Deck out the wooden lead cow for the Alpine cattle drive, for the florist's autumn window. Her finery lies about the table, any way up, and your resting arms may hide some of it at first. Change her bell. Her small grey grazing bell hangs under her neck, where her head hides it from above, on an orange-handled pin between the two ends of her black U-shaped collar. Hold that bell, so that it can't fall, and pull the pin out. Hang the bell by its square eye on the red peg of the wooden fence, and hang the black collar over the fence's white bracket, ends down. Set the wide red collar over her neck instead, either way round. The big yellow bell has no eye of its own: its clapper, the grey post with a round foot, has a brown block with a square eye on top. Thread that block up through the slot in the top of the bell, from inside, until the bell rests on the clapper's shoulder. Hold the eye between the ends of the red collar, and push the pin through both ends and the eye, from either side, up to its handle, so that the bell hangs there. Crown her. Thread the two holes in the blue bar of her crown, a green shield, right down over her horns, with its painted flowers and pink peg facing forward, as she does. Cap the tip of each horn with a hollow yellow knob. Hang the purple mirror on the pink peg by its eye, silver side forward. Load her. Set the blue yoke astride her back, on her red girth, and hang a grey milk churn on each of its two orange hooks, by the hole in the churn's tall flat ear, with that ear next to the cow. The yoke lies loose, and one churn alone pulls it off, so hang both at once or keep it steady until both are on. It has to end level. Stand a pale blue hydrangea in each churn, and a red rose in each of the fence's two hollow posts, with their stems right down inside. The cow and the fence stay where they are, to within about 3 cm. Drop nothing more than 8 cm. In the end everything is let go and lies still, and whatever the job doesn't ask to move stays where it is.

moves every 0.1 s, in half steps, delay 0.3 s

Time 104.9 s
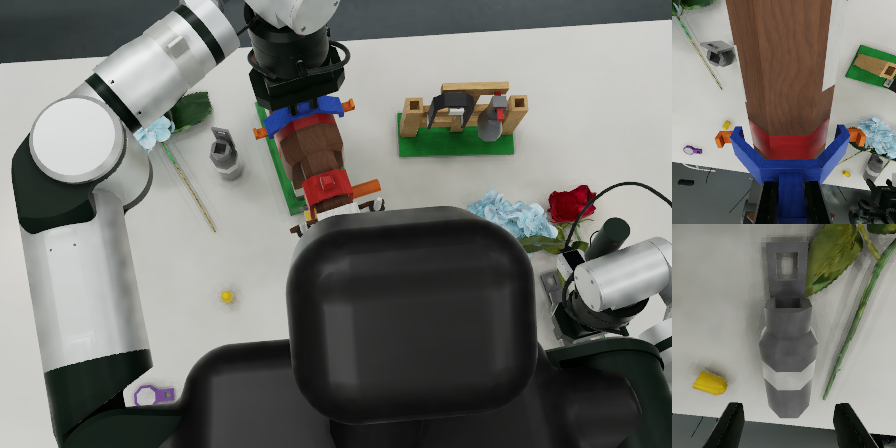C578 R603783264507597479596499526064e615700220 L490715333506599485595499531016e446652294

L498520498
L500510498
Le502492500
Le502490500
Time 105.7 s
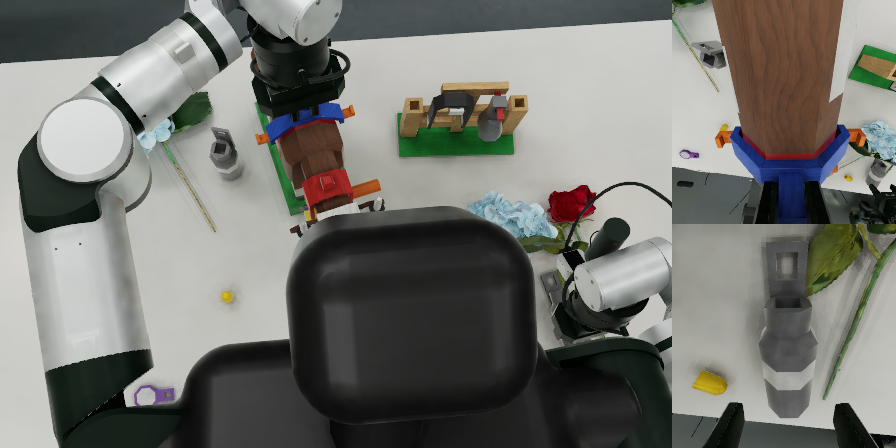C578 R603783264507597479596499526064e615700220 L490720333506599485595499531016e446654294

R500512496 L500500500500500500514
R503524494500498500500 L500500500500500500514
R503540490 L500500500500500500512
R503548490
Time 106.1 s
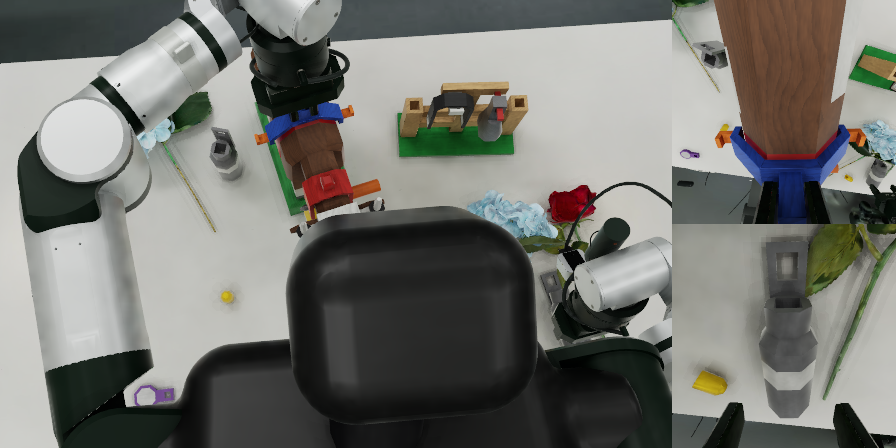C578 R603783264507597479596499527064e615700220 L490720333506599484595500531016e446654294

R501544490
R499534492
R498520496
R498510500
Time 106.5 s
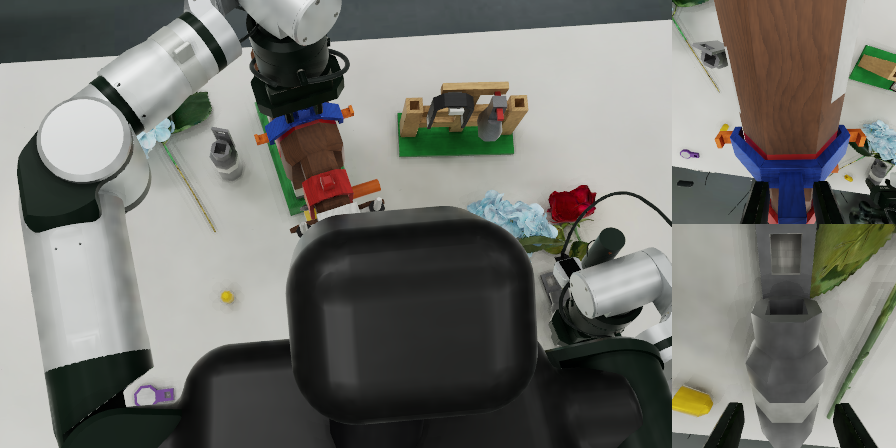C578 R604791261507597478596499527064e613702220 L490720333506599484595500531029e446654294

R498504504
R498502502
hold
hold
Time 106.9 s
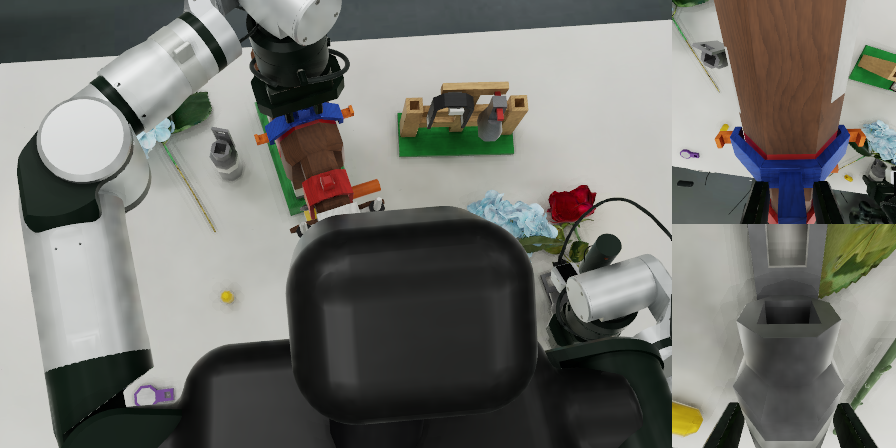C578 R604795260507597478596499527064e612703220 L490720333506599484595500531029e446654294

hold
R500500502500498500460
R500500502500498500460
R500500502500500500460
R500500500500500500460
R500500500500500500460
